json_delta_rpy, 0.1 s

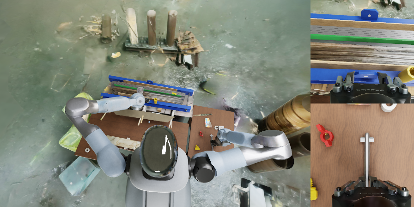R 234 -442 433, 0 0 -100, -4 -100 0, 11. L 539 128 639, 50 -7 -86, -13 -99 0, 52. Camera -101 0 1794, 46 3 -88, 4 -100 -2

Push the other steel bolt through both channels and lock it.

{"right": {"grip": 0.00}, "left": {"grip": 0.10}}
